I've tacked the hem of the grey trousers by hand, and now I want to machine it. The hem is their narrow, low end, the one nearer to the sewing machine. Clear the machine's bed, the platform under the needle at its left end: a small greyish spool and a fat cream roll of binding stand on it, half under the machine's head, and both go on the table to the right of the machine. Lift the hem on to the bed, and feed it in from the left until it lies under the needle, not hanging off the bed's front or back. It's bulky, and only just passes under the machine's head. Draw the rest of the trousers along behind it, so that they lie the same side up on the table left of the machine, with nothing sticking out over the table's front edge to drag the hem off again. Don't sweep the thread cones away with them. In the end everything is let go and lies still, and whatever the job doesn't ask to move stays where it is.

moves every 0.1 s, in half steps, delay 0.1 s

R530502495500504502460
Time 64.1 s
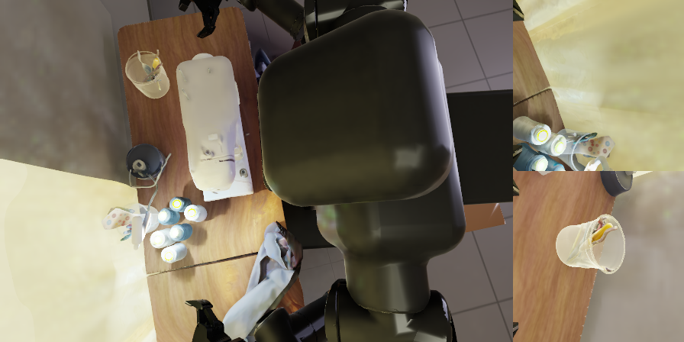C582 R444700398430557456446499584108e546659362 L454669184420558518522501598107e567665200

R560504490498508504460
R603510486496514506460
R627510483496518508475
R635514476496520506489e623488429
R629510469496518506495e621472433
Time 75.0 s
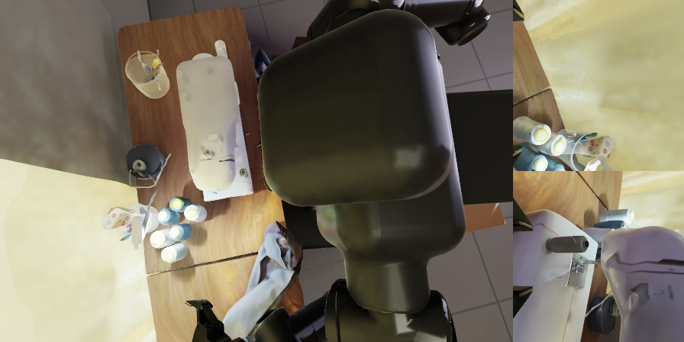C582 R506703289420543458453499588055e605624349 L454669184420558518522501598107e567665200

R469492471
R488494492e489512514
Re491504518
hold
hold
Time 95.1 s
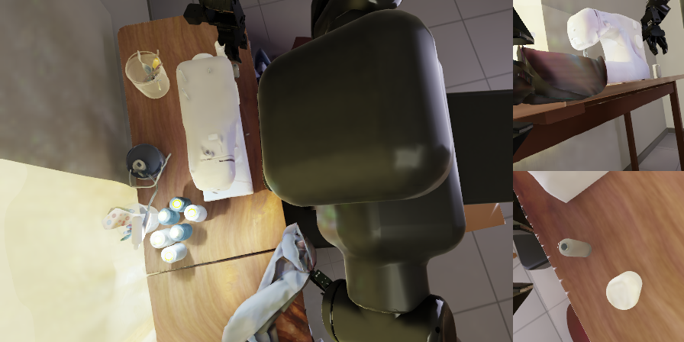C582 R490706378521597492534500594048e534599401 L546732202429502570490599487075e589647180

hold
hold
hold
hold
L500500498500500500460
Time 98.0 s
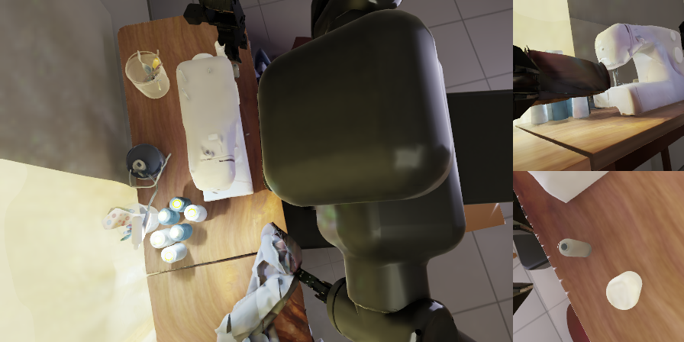C582 R490706378521597492534500594049e534599401 L532710204416497555489599488017e601630176

L431484511506478508490
L429488511504478508490
L429490513504478508490
L431492515504478508490
L443494522504482506490
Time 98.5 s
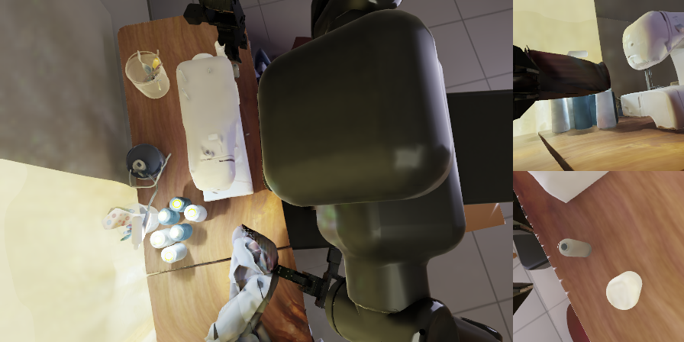C582 R490706378521597492534500594049e534599401 L515709207407492537487598488017e603635184

L453494530504486506490
L462494538504490504490e493520522
L468494547502494504490e493516516
L476494549
L478494545502498502490
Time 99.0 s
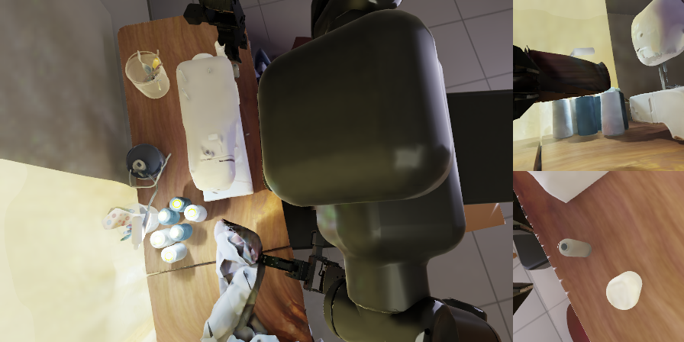C582 R490706378521597492534500594049e534599401 L505709215404489527485598488017e601641192

L487492525
L494492510
L498496502
L498496502
L498496502
L498496502
L498496502
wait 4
L495502516494506506490
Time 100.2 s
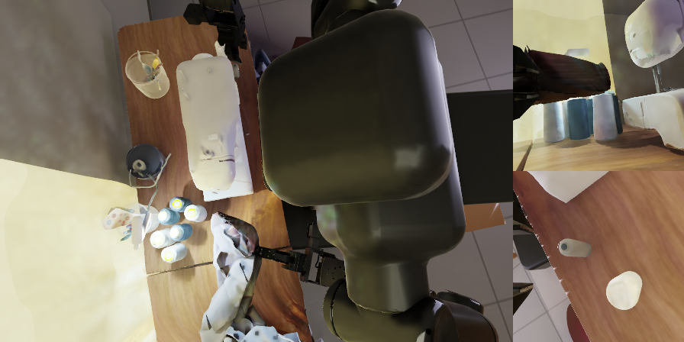C582 R490706378521597492534500594049e534599401 L503708220404488526485598489017e601642194

L491506532486510509490
L488508542488510506490
L490504544494510502490e484512489
L492504546496508500490e485510485
L492502550498508498490
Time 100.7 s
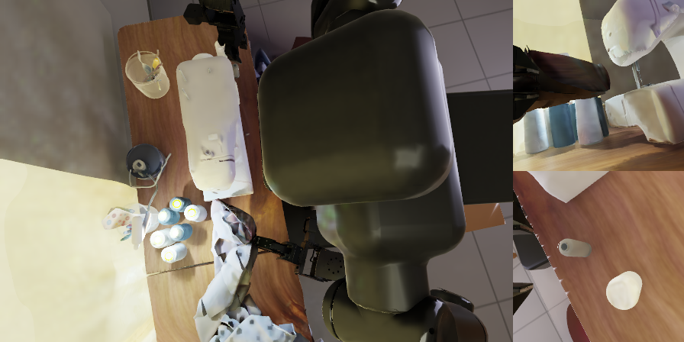C582 R490706378521597492534500594049e534599401 L500708228407486534479596482017e598645195

L494502552498508498490
L492500548496506498490
L490500548496506498490
L490500550500506498490e488510500
L490500550500504496490e486512497
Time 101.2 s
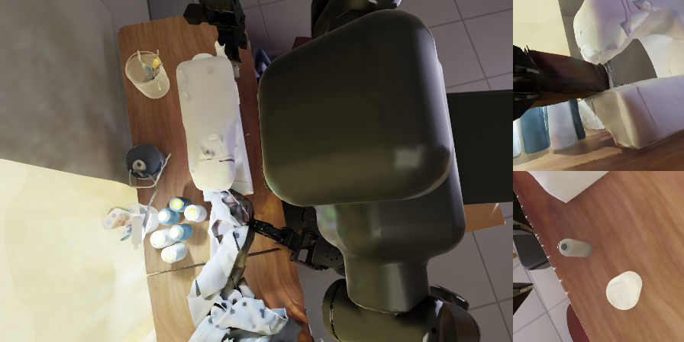C582 R490706378521597492534500594049e534599401 L498709241409489541479596480017e597647196

L492502552500506496490
L494500552500506498490
L492502550500504498490
L492504546500504496490
L492504542500504496490e482514495
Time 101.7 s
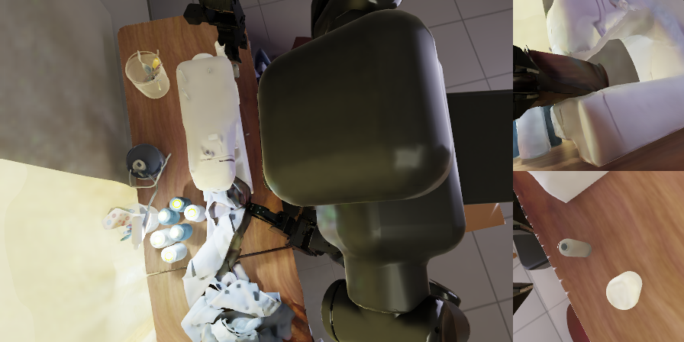C582 R490706378521597492534500594049e534599401 L495709253411491544481596480017e594650198

L497502526e484510489
L504502512
L504504500
L502506498
L502506498
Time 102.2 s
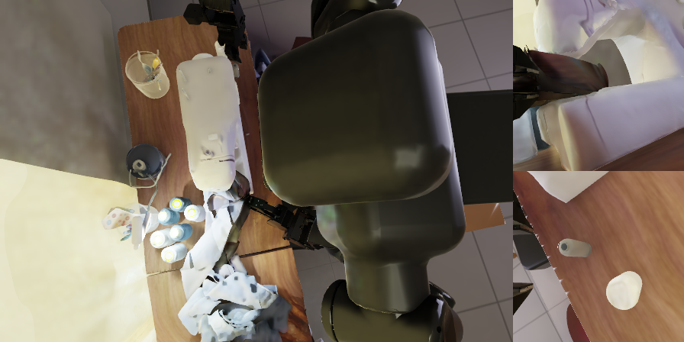C582 R490706378521597492534500594049e534599401 L495709258411492545481596481017e592652198

L502504498
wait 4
L500502502500500500540
L500502506500500500540
L500500508500500500540
L498500510500500500540
L498500510500500500540e488506492
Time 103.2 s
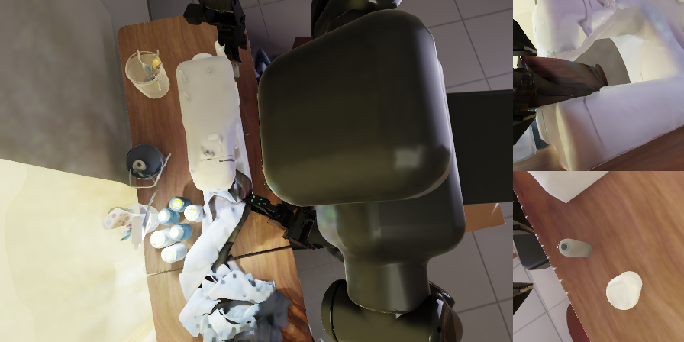C582 R490706378521597492534500594049e534599401 L495709259411492545481596481062e592652198

L498500512500500500539e486508491
L499502516500502500523
L499502516500502500510
L497502516
L497502516
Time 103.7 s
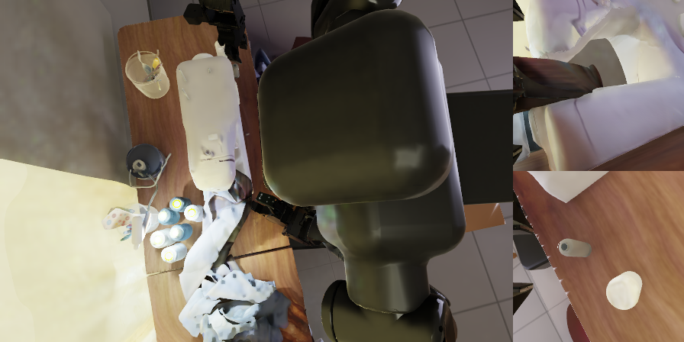C582 R490706378521597492534500594049e534599401 L494709261411492546481596481107e590653197

L500500510
Le492504494
Le492504494
hold
hold
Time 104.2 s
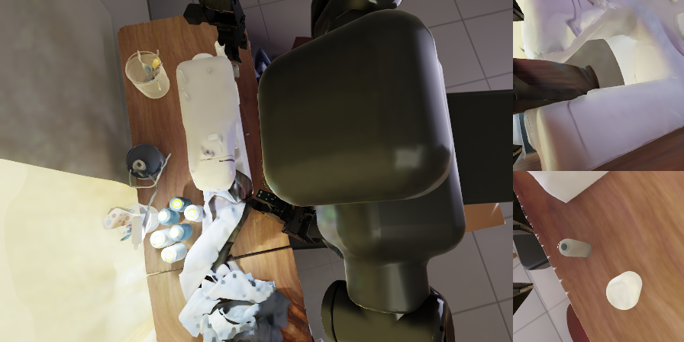C582 R490706378521597492534500594049e534599401 L494709263412492546481596481107e589654197

hold
L518504497500506500500
L534506493500512500500
L551506478500514498500
L557500466500514500500
L549496466500512500500
